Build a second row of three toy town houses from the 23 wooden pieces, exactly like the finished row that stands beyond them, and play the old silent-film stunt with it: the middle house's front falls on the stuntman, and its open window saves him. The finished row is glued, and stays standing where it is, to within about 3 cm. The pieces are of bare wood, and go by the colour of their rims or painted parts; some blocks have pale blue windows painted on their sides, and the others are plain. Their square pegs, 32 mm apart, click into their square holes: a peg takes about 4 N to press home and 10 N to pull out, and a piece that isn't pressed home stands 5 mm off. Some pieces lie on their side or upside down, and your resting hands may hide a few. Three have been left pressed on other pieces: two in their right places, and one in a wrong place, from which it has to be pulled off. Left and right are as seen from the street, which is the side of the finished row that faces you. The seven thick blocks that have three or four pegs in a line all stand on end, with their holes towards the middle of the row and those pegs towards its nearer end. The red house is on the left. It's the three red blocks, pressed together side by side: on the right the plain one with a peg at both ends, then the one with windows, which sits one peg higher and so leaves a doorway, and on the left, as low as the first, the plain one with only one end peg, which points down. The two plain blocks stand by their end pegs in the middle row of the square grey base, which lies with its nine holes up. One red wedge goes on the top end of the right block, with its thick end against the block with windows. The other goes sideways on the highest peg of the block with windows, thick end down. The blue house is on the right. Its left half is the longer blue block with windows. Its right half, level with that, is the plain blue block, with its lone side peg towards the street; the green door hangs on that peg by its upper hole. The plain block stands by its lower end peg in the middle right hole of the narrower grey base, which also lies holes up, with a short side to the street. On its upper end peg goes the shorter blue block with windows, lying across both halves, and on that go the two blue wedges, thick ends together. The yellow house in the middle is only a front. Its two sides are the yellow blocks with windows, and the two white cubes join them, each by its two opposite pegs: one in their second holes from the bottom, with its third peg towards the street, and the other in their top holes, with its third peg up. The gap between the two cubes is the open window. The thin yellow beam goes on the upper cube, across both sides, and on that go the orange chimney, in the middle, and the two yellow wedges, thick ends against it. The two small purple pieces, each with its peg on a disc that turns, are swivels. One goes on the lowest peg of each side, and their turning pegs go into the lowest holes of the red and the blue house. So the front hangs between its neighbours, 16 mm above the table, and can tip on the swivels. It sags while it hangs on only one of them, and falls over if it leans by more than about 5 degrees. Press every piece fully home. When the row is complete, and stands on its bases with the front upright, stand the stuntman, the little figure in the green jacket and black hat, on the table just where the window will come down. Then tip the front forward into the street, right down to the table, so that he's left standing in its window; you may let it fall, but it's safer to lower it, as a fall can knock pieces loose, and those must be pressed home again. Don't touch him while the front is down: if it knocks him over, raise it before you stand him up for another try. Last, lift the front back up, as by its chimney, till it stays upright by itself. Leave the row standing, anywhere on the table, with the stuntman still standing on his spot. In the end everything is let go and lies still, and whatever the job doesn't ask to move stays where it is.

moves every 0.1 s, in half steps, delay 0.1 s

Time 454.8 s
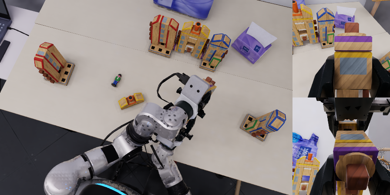C573 R529656290545444569577484438031e528685215 L539650303561544565577485438031e484657265

R495504494 L500498500502502499490
R492506493 L499496503
R491506491 L499494503
R493504490 L499494503
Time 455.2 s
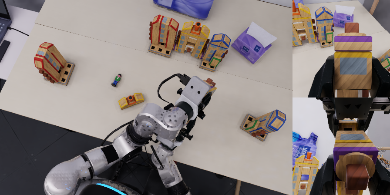C573 R529656290546444569576484437031e528685215 L539650302562545564576485437031e484657265

R495502494 L499494503
R496500497 L499494503
R497498499 L499494503
R500498500 L498494501
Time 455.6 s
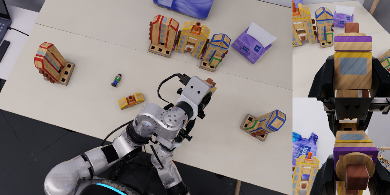C573 R529657289546444569576485437031e528685215 L539650303562545564576485437031e484657265

R501496502 L500496500
R502496504
R502498504
R504500503 L500502500
R504500505 L499504498
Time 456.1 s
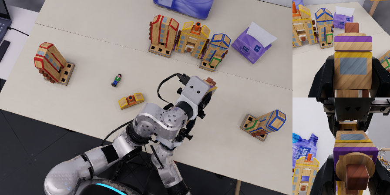C573 R529656290545443569576484437031e528685215 L539649303562544565576484437031e484657265

R504498505 L501506497499500503490
R504500503 L501508497
L500510500
L501508497
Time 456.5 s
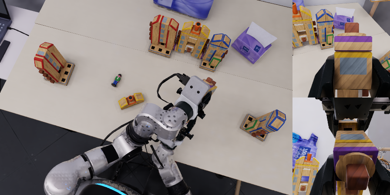C573 R530655290545444569576485437031e528685216 L539649303562543565576485437031e484657265

L501506497
L500506500
L500506500
L500504500
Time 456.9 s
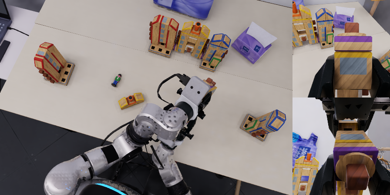C573 R530656291546444569576484437031e528685216 L539650303562544565576485437031e484657265

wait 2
R504498503 L501506497499502503490
R508496507500502500490 L502512495
R509494509 L504514494497504504490
R511492508 L504514494
R512492507 L505514491497504504490
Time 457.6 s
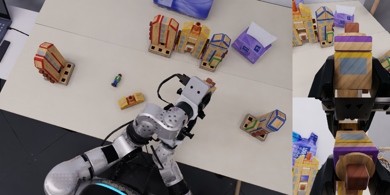C573 R530656291546444569576484437031e529685216 L539650303562545565577485438031e484657265

R512492505 L504516489496506506490
R511494504498504501490 L504518489496506506490
R508494503 L505518488496506506490
R510492502 L506518486496508506490
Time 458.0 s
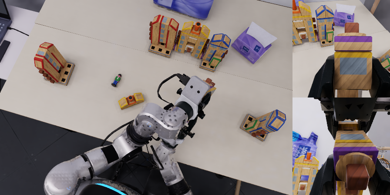C573 R531656292546445570576484437031e529685216 L539651303561546564577484438031e484657265

R500500500500500500490 L500500500500500500490
L500500500
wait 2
L500502500501500502519
L499502498501500502519
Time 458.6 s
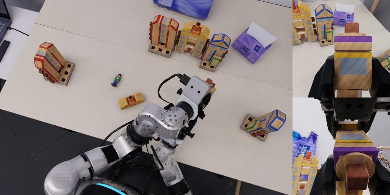C573 R531656292546445570576484437031e529685216 L540651302562546564576485437032e484657265

L500502500500500500515
hold
hold
hold
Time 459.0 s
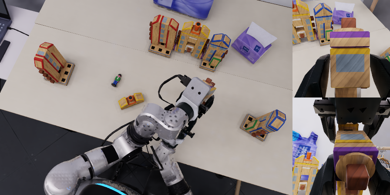C573 R531656292546445570576484437031e529685216 L540652302562547563576485437049e484657265

hold
L492492493
L483486484
L469474464
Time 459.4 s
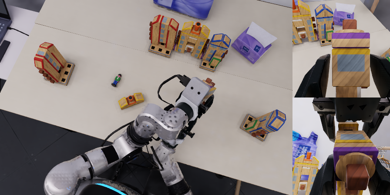C573 R531656292546445570576484437031e529685216 L539651302561546564577485438049e484657263

L461466452501498497500
L470472466
R505510497493496504490 L477490494
R506518495485490505490 L488500508
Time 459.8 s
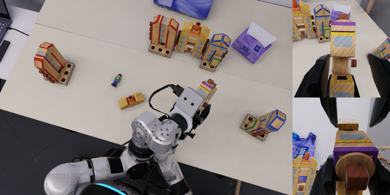C573 R531656292546446570576484437031e529684216 L534646294562545564576483438049e489656255

R517526485482488509490 L482514522508508503506
R520528481483486511490 L472530538512518503506
R518526482485486510490 L474530533512526503500
R518524482486486512490 L481526520512528501500
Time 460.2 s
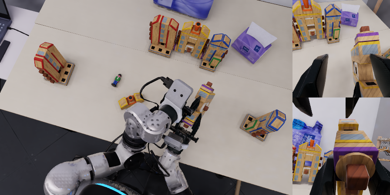C573 R534662290543457579581479445031e532684209 L528651302562544565576487437054e484660261

R522526481486486512490 L479532526509526500500
R523530478484486512490 L470538539509522500500
R516518483489490510490 L480524528507514501500e423518547
R512512488492490511490 L479526526506512499500e417514540
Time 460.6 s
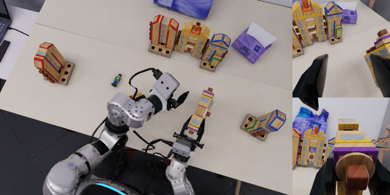C573 R537668286538469587586478454031e536681202 L522657309569542559568491427054e470666272

R513512489489490510490 L477532525504516498500
R517518485487488509490 L461540539504514498500
R513510489493492508490 L476522528504508498500
R508500494498496505490 L469524524504506498500
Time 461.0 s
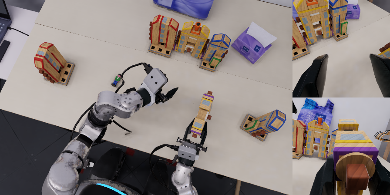C573 R539672284534478592590479462031e539679198 L517664314573542554562494422054e454669277

R503492496 L458532523504508498500
R503494496 L440542532504506500500
R503496496 L463520520505506496500
R505498496 L461518510505506496500
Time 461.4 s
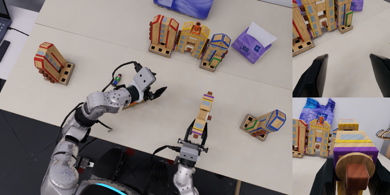C573 R540672284533479592591481464031e539678197 L509672317575542551558495418054e441670277

R504498498 L449526505504506498500
R502496499 L432536507504504500500
L456514506505504497500
L455512500505504497500
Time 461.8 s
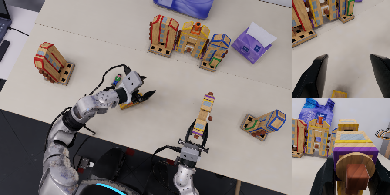C573 R540672284533479592591481463031e539678196 L500680317577543547553495416054e430671273

L446518491504506500500
L431528487504506503500
L454508496506504499500
L454508496507506501500
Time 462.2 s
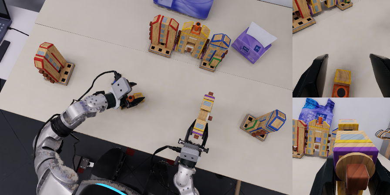C573 R540671284533479592591481463031e539678196 L491687313579546542549495413054e421671267

L449514492506506504500
L442520491506506504500
L453510494507506501500
L466498503507502501500
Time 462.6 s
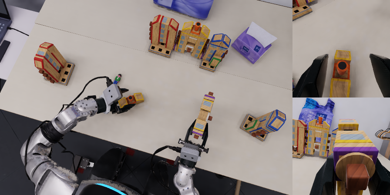C573 R540671284533479592591481463031e539678196 L484692308580547536543496410054e414669261

L473504509506502504500
L476510510504502505500
L475516508504502505500
L477516507504502505500
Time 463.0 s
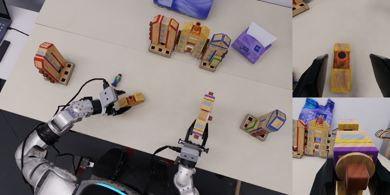C573 R540671284533479592591481463031e539678196 L481694307581548533539498408054e411668259

L478512509
L478510511503500505500
L478510511
L478510509503500505500
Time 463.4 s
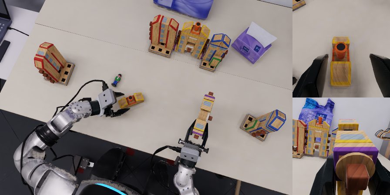C573 R540671284533479592591481463031e539678196 L479697306582549531536498407054e411668258

L481504511
L483502511
L486500512
L486498513
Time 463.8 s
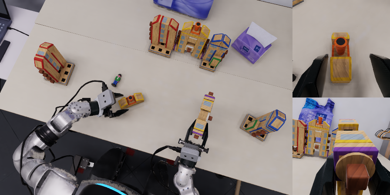C573 R540671284533479592591481463031e539678196 L479698305582550529535499406054e410668258

L486496513
L486496513
L490496512
L493498508
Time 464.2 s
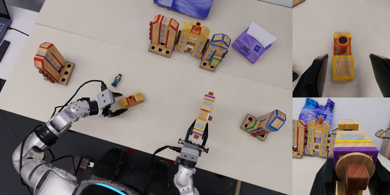C573 R540671284533479592591481463031e539678196 L478698306581550530535499406054e410668258

L495498504
hold
hold
hold
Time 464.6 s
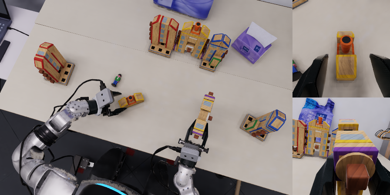C573 R540671284533479592591481463031e539678196 L477698307581550531536500407054e411668258

hold
R500500500496496506490 L514520506
R498502501492490511490 L529538515502498499500
R496504502485482519490 L540552518
R496506502480478523490 L542554517
R495506504477474527490 L533546513
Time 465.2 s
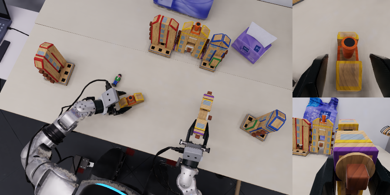C573 R540671284528486595594485470031e542675195 L482704310581549533537500407054e415672259

R494504505478472528490 L527536509
R493506508476472529490 L517520503501502502460
R491502509476472529490 L512508501501502502460
R488500512476472528490 L508500498502502499460
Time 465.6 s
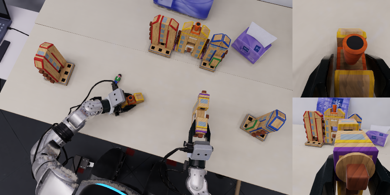C573 R539672285513503599599497487031e547669194 L485710311580550533538501407036e419675261

R489502514473472527490 L508498498502502499469
R484502521476472528490 L506498499502502499469
R482504527476474529490 L506500499500502500469
R485506525482478536490 L506492499
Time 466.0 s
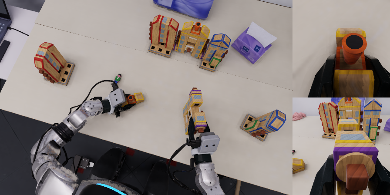C573 R536671288493518598599512505031e552662197 L485710311580550533537501407031e419674261

R490506520484484541490 L504484498
R495504513488486544490 L504470498
R495498513492486546490 L504456500
R501496511493488546490 L505452497511504495490
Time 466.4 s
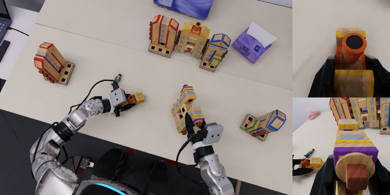C573 R533673292477523595592535514031e553662202 L485708311579551532537502407031e419674262

R501496511493488546490 L506450495521510492490
R502494508495488545490 L510458488531516490490
R502492508495486545490 L511464486539520490490
R501492506493486546490 L512468479541522489490
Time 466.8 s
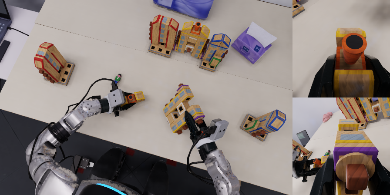C573 R531673293464519591579559519031e553663204 L486701310583545533532511406031e417672261

R503492505493486546490e490520520 L515470475544522490490
R500494504494486547490e486526522 L514472473542522491490
R504490503494486547490 L514474473542520491490
R507488501493486546490 L512478470541520489490
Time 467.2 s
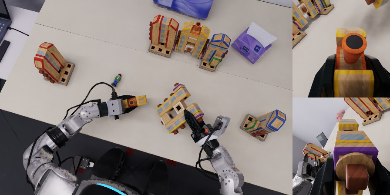C573 R530673294452513587559578521031e551666208 L489697306589532532521533408031e415673258

R503488501494484547490 L512478470541522489490
R500490500494484547490e485518534 L513480467541522489490
R500492500494484547490e482520536 L513480467540522491490
R504488498495484545490 L513484463540520491490
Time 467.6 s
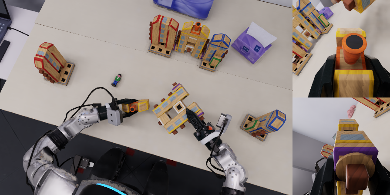C573 R530673295442503582535591521031e550667213 L491693301595519526512554417031e415674256

R511488499495486540490 L511486463539520490490
R505490497498490528490 L513490463539520490490
R501492497500496518490e488512512 L513494463539522490490
R501490497503498510490e486518507 L513494463539522490490
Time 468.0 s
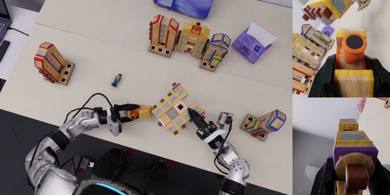C573 R530673295437495578516597519031e549668218 L493691296598508518506573431031e416675256

R504488498503500505490 L512496461539522490490
R508492498 L512500461539522492490
R503490496 L511500463540520491490
R499490498503498505490 L512504465539520490490
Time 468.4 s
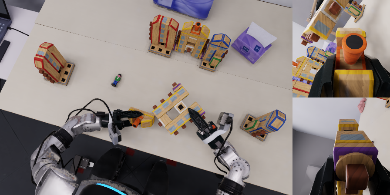C573 R531673295438494578515597519031e547670219 L495691289600500506503587451031e419677257

R497492499e486514512 L511506463539522490490
R500494500e484516512 L509510464539522492490
L509512464539520492490
R506504499 L510514466538520490490
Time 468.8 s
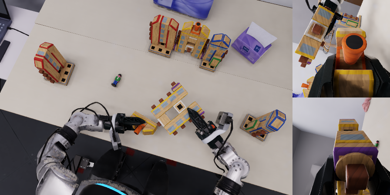C573 R530671295437491577512597521031e545672220 L498692283600495492503596473031e423679259

R498504501 L511514468538520490490
R496504502 L511514468539520492490
L513514467539520492490
Re488510508 L514508469538520490490
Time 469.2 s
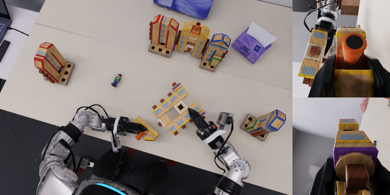C573 R531672295437492577513597520031e545672220 L499694278598493479506600496031e426679261

Re488510508 L515504471535520490490
L511502477525516492490
L512494488517510494490
L513486494513508494490
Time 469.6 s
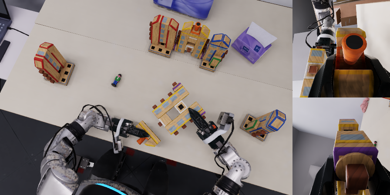C573 R531672295437492577513597521031e544673221 L501696274595495468510599514031e428678263

L514482497513506494490
L514482497511506495490e503486521
L513484498508506494490e502484521
L508486498502504495490
